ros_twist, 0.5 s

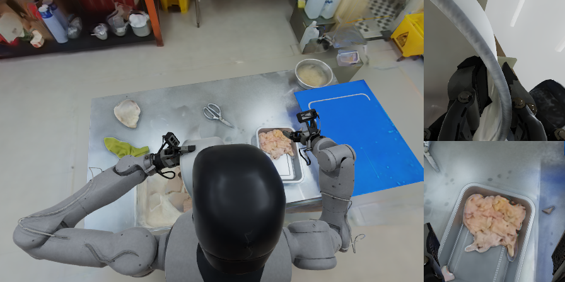R 455 -344 250, 79 22 -57, 27 -96 0, 121. L 315 89 388, 17 -95 28, 29 32 90, 8. Camera 11 32 1120, 42 -1 -91, -4 -100 -1

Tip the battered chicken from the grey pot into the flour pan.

right_twist: {linear: {x: 0.000, y: 0.000, z: 0.000}, angular: {x: 0.00, y: 0.00, z: 0.00}}
right_gripper: {position: 0.121}
left_twist: {linear: {x: 0.048, y: -0.007, z: 0.006}, angular: {x: 1.01, y: -0.02, z: 0.00}}
left_gripper: {position: 0.000}
